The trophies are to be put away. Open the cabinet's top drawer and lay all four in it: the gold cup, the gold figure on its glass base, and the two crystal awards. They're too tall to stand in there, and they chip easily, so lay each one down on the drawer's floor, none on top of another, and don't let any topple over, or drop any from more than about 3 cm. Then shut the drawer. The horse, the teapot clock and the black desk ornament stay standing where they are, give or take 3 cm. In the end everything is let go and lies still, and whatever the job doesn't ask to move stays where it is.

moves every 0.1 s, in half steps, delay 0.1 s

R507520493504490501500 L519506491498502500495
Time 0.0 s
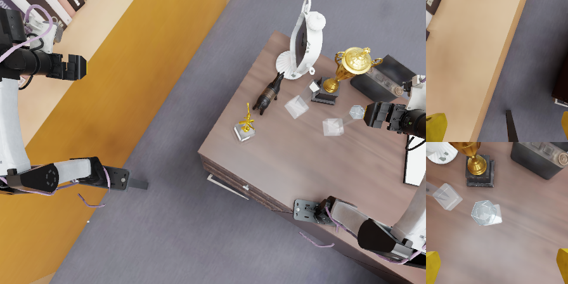C578 R615668309506587549599500489094 L395668345508588547599500485095

R512538486507480505500 L537512481496504501495
R517558479513470506500 L557520468494504501493
R513558481521460506500 L566520458496504503495
R506560487527454505495 L565520454498500502493
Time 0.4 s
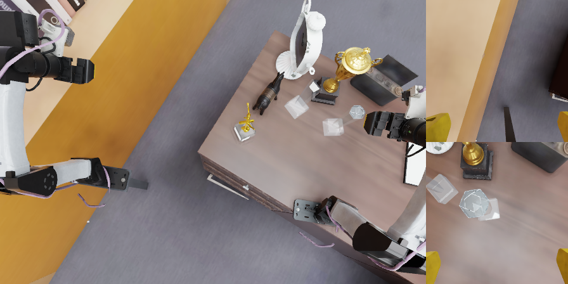C578 R619677305501588548600502493094 L403671342510589544598499479087

R503558491531450505495 L561520457498498502495
R499556494535448504494 L558522459498496502493
R497556494537448504500 L557522464498494502495
R493556495541450503500 L556524462498494502492
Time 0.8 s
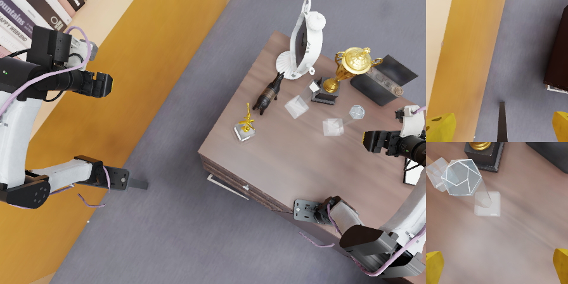C578 R622690300489583555599507510088 L415675335511591541596500473079

R491556497543452503500 L556524462500494502495
R488556500545456502500 L554524462500494502493
R487558504547458502500 L554524462502494502495
R482562513550464505494 L553524464502494502492
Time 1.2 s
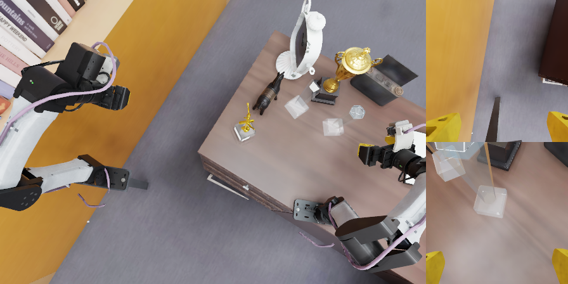C578 R623702297476574563596507528087 L427679327512592538595501469070

R479562522554468507494 L554526462502494502495
R478550534556476508495 L553526464502494502493
R477536545559484510500 L555528464502494502495
R484514546552490509500 L555532466502492502492
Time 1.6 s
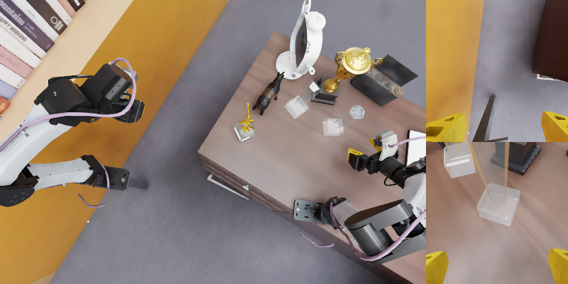C578 R620716299464560572591505541081 L438683320513592537593501464061

R487500543546494508500 L555534466502492502495
R490486538536496508500 L555534464504494501500
R487486531528496511500 L555534464504494501500
R487486520519498513500 L555534464507496503500
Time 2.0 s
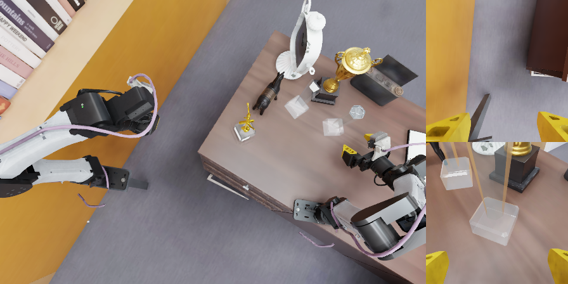C578 R619720303463546581590497543080 L448688312514592536592501462055

R488488512513498514500 L555534464507494503500
R487488506508498513500 L554534462507494503500
R484490503504496513500 L554534462506496501500
R482492501504496513500 L552534462508496501500
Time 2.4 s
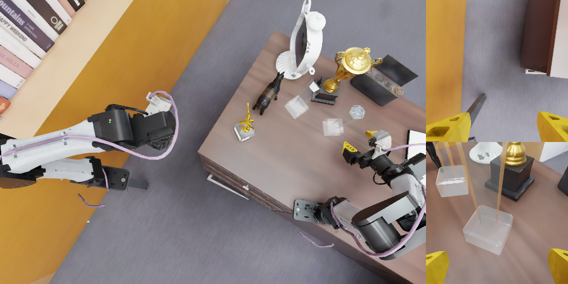C578 R620719305464542583590494542080 L459693304514592536591502459055

R482492499502496514500 L552534462508496501500
R482492499502496514500 L552534460510496500500
R482492499502496514500 L552534460510498500500
R482492499502496514500 L554530460510498498500
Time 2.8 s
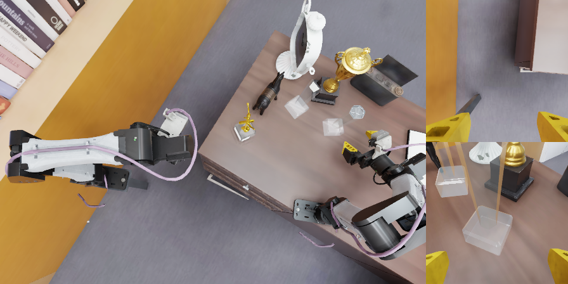C578 R620719306464542583590494542080 L468699296515592537590503456055

R482492499502496514500 L556528462510498496500
R484494499502496514500 L558526461509498494500
R487496498502498510500 L562522459511500494500
R492498499499500506500 L562522459511500494500
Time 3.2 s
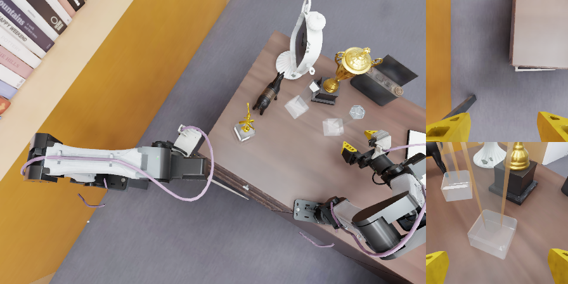C578 R619718306461539583590497543080 L477706287516591538589504454055

R496500499 L562522459511500494500
R496500499 L558526459511500494500
L558526459511500494500
L557528457513502494500
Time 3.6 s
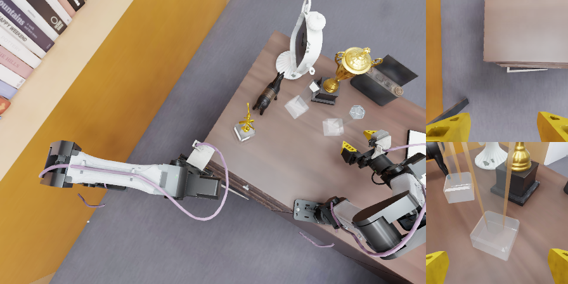C578 R618718306460539583590499543080 L486712279518590539587503451055

L557528455513502494500
L556530458513502494500
L556530458511502494500
L556532460511502492500
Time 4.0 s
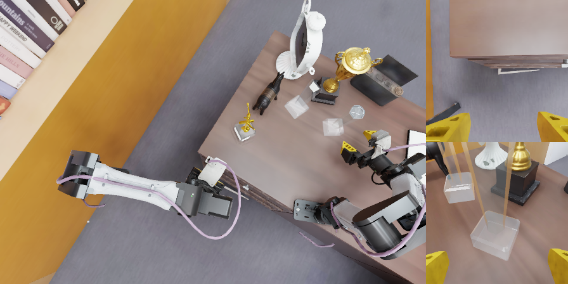C578 R618718306460539583590499543080 L496718270522589541585502448055

L556532460513502492500
L556536458513502494500
L557536457513504494500
L556540460513504494500
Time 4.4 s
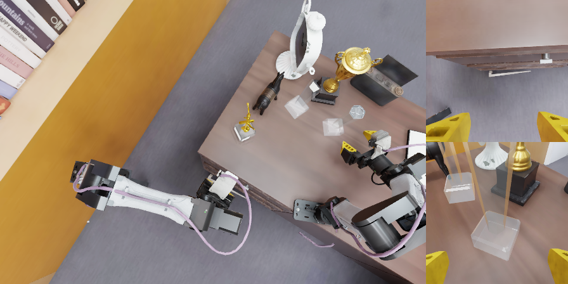C578 R618718305460539583590499543080 L504724261526587542584501445055

L553544464513504494500
L552548471513504494500
L551552477513504494500
L537536489511502494500
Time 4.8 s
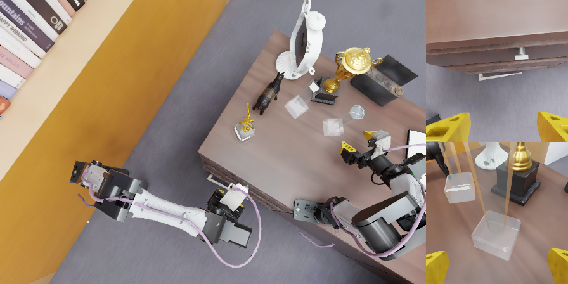C578 R618718305460539583590499543080 L513732254530585543582500442055

L529534503510500496500
L525532514510500496500
L525534518510500498500
L519530515510502500500
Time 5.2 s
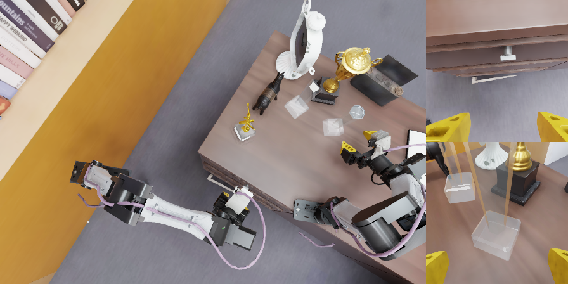C578 R618718305460539583590499543080 L518738252533584543581498442055

L514526522510500500500
L513520526510500500500
L511518529510500500500
L505524530511500504500
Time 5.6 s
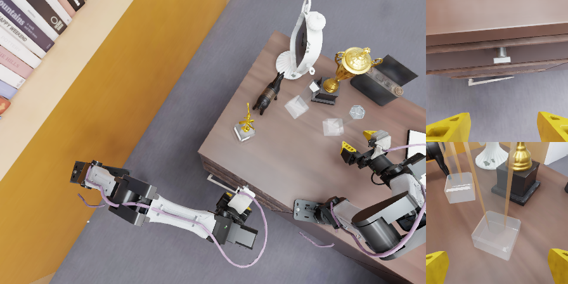C578 R618718305460539583590499543080 L520741252535583543581496441055

L501524528511500506500
L499526527511500506500
L498526525509500506500
L498526525509500506500
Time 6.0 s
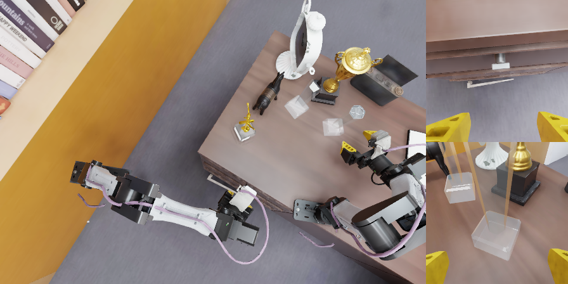C578 R618718305460539583590499543080 L522743254535583543581496441055

L496524525509500506500
L494522521509500506500
L491520518509500506500
L489518518509500506500
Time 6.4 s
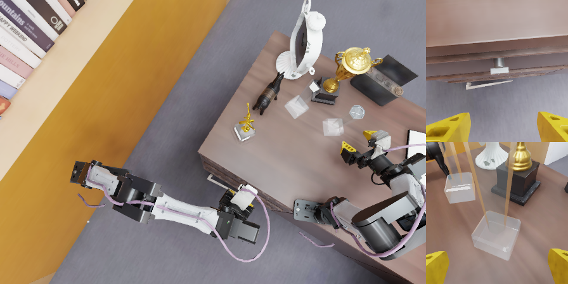C578 R618718305460539583590499543080 L523744255536583543581495441055

L487520519510500508500
L487520519510500508500
L487520519510500508500
L487520519510498508500
L487520519510498508500
L485518519510498508500
L487518519510498508500
L487518519510498508500
L487518519510498508500
R497506509507500503500 L493530528512498510500
R495512517511500504500 L498544537515498514500
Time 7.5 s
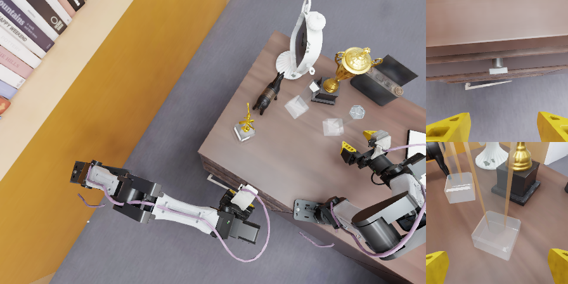C578 R618718305460539583590499543080 L523744255536583543581495441055

R492516524516500507500 L506554546515498514500
R495516531519500507500 L513554549514500512500
R500512535521502506500 L516546546514500508500
R502506536523502504500 L519544541511502504500
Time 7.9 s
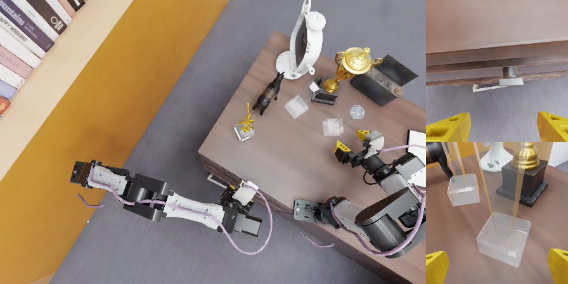C578 R614723307458533584590503544080 L523753260530583547582503442055

R506498535523502502500 L522538533508502501500
R509492537524500498500 L519532529506502501500
R507490537522500498500 L518524523506502499500
R502492536522500496500 L516518520
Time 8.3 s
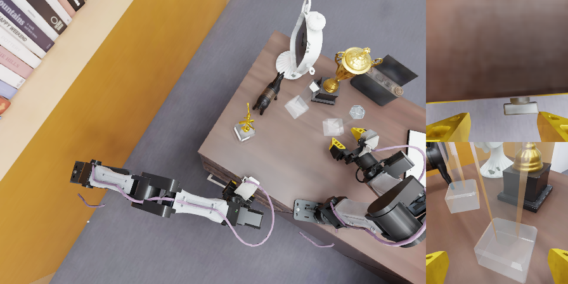C578 R612726311456525586590505544080 L525760264529583548582505442055

R500492536520502497500 L513512516
R503490538520504497500 L511512514
R507488539519504495500 L506510513
R511486539517506491500 L504506511
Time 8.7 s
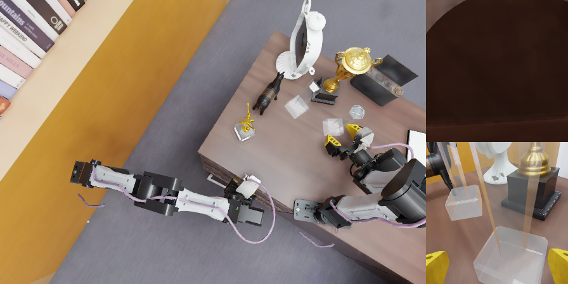C578 R609728315453519586588507546080 L527762266530582548581504442055

R512486534514508489500 L504504511
R514488532512510490500 L504502510
R513494530509510492500 L502502510
R515498528507510493500 L502502510
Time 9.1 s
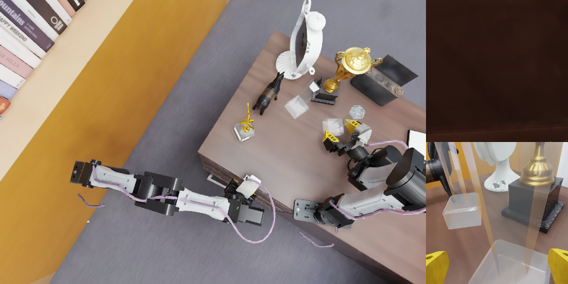C578 R608727318453515587588504547080 L527762266530582548581504442055

R515496528507510493500 L502502510
R517496527507510493500 L502502510
R518496523507510493500 L502502510
R520496519505510493500 L502502510
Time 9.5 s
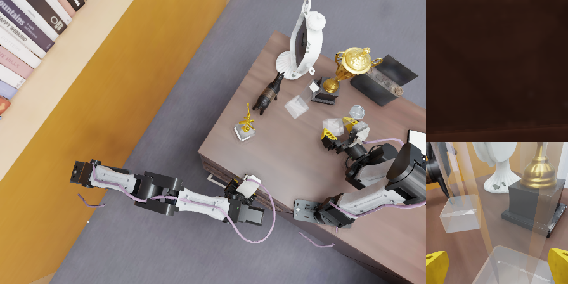C578 R607727320453514587588504547080 L527762266530582548581504442055

R519496515505510493460 L502502510504500501460
R519496515505510493460 L500502510505500503460
R519496513505508493460 L495502509505500503464
R516496511505508493460 L487502517507498507476
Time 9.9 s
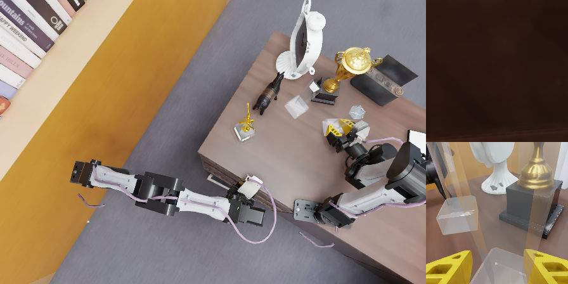C578 R608727321454514588589503546037 L529763265533582547581501441025

R512496510505506493467 L487502517507498507476
R512496510505506493474 L487500517507498507476
R512496510505506493474 L487502517507498507490
R514496510505506493474 L487502517507498507490
R512496510505506493490 L487502517507498507490
R512496510503506493490 L487502517507498507490
R512496510503506493490 L487500517507498507490
R514498508503506493490 L487500517507498507490
R514496510503506495490 L487502517507498507490
R512498508503506495490 L487502517507498507490
R512498508503506493490 L487500517507498507490
R512496508503506493490 L487502517507498507490
R514498508503506493490 L486502515507498507490
R512498508503506495490 L487502517507498507490
R512498508503506495490 L487502517507498507490
R512496510503506493490 L487502517507498507490
R512496508503506493490 L487502517507498507490
R512478512514502487490 L475500496507498507490
R511458514525498479490 L465500474507498505490
R509442517534496474490 L451498452507498505490
R507428517543492468490 L438498434505498505490
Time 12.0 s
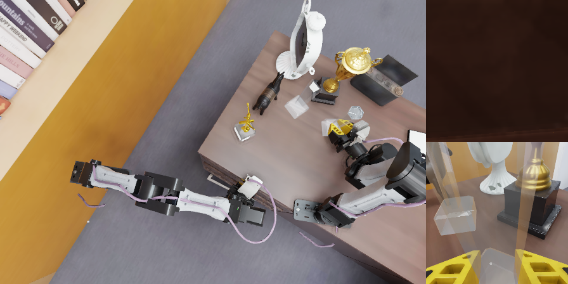C578 R608727321455514588589503545027 L529763265533582547581501441025

R507422515534492476490 L426496414503498506490
R504422510522494486490 L420496400499500508490
R495408507518490487490 L416496393495500509490
R487396504518488485490 L418494393494502509490
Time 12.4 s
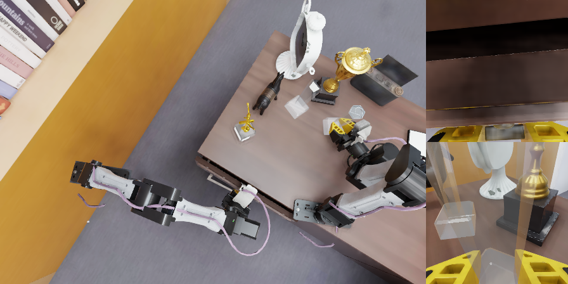C578 R608723322455513588589500546027 L524763257534579551582502443025

R472408501513484483490 L418494393492502510490
R461428499507482483490 L420494392490504510490
R453444498503482481490 L422492392488504510490
R451450496500482480490 L422492392486504511490
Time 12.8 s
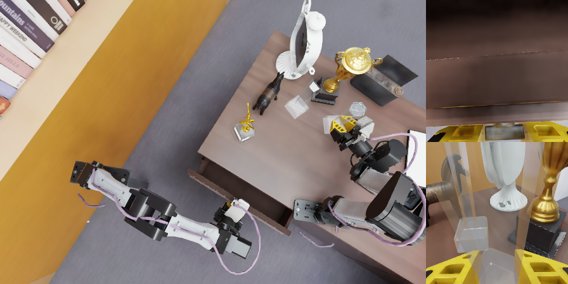C578 R602714320450515585586499551027 L517762245533579552582502443024

R451452496500484476490 L422492390484504513490
R453448496499486474490 L421490386482502513490
R448448493499486470490 L421490384482502513490
R443448490497484470490 L420490382480502516490
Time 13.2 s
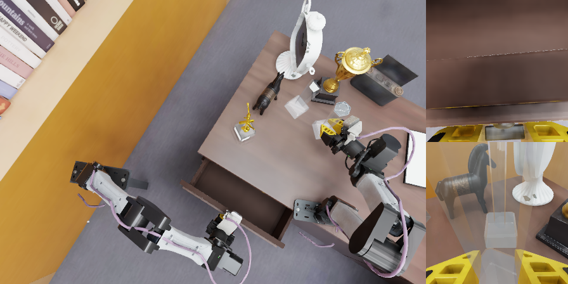C578 R591713316444527578581500558027 L511762234534579551582502443024

R440448484494484468490 L420490380478502516490
R440448480492484469490 L422490378476502516490
R441448476493484471490 L421488376475502517490
R443448476493484471490 L421488374472504515490
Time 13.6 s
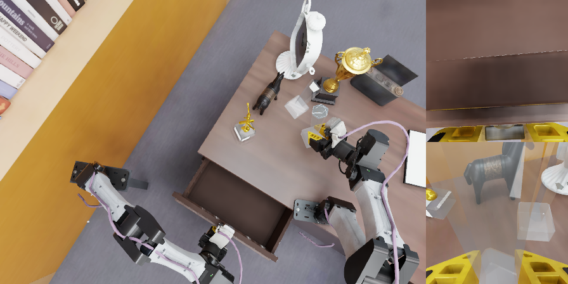C578 R581713311441543568576500566027 L505762225533580551582502443024

R446450473493484473490 L421488372472504515490
R448448473495486474490 L420488368470504515490
R450448472496486476490 L417486364471502517490
R450446472496488478490 L417486362468504516490
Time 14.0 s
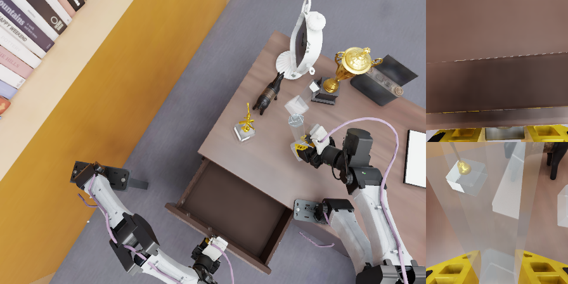C578 R568715300441564549566503575027 L497762213531582549582503443024

R453446474497488482490 L419486362468504516490
R453446476497490484490 L421486364468504514490
R453448474498492486490 L427486371472502513490
R451450474498492488490 L432486378471504511490
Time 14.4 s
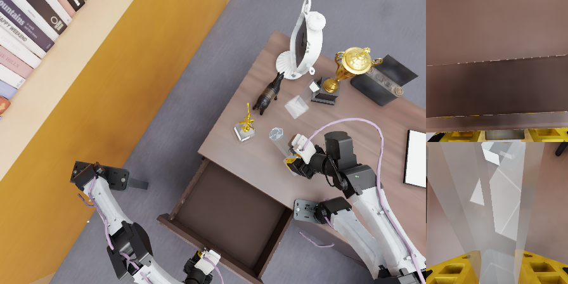C578 R561717289446578532558507581027 L491762203529584547582503443025

R448454473496492490490 L440486391473504509490
R450458472494494491490 L447486404473504509490
R448460471492494491490 L458486420475502508490
R448460469492494491490 L463486429475502508490
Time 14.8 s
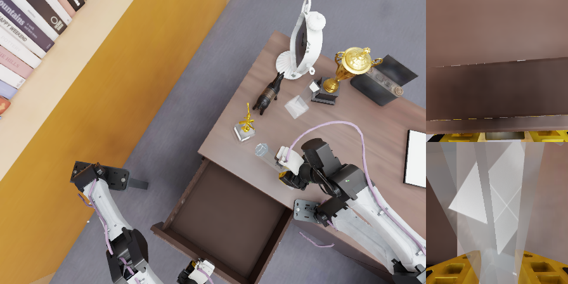C578 R555718276456589513549511587027 L486762194527585545582504443024

R445462467493494493490 L475486448475504506514
R445466463493494493490 L485486462475504506510
R446472459491494494490 L492488477475504506519
R446478457490494492490 L506480491476502504509
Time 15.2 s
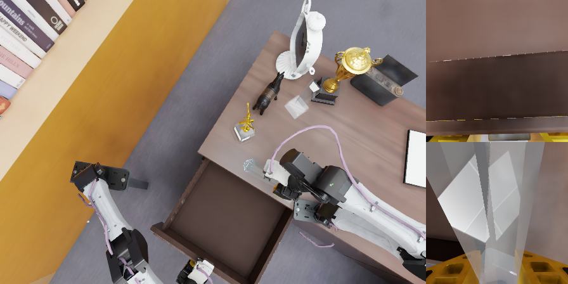C578 R550720265468595498542516589027 L485764195526586545582505443036

R445484455490494492490 L509472482476502502506
R443486451490492492490 L511468472476500500500
R444492449490492492490 L504468463477500498500
R444498449488492492490 L500470467480500500500
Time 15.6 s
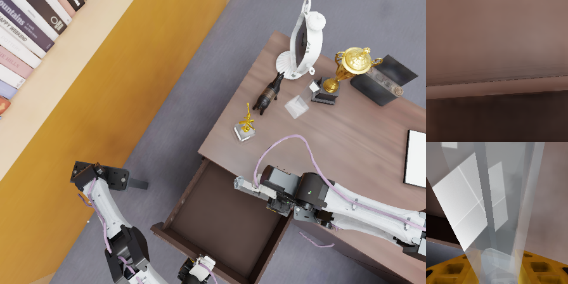C578 R546723253483598487536519591027 L486765197525587543581505442043

R446504447488492492490 L498468468482500499500
R446510445488492492490 L497468470482500501500
R441512439487492494490 L495468470482500501500
R439512440487492496490 L495468470482500501500
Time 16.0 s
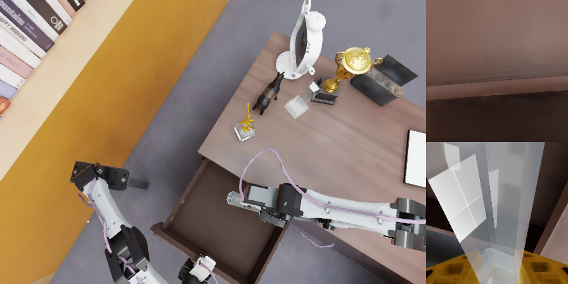C578 R543728245496598481532519593027 L486765196525587542581505442043

R444500457490496504490 L495468470482500501500
R447500463491496506490 L495468470482500501500
R451498466491498506490 L495468470482500501500
R451500464490496504490 L497470472484500501500
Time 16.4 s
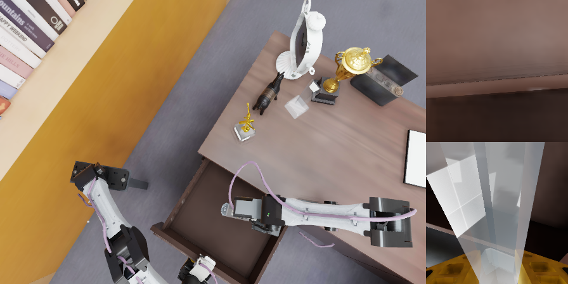C578 R539734236505597477528521594027 L486764196525588541581504442043

R458494469490498504490 L498482478488500500500
R461490474491498506490 L496496487494500501500
R464488478493498507490 L493508493
R464490478493498505490 L493508495
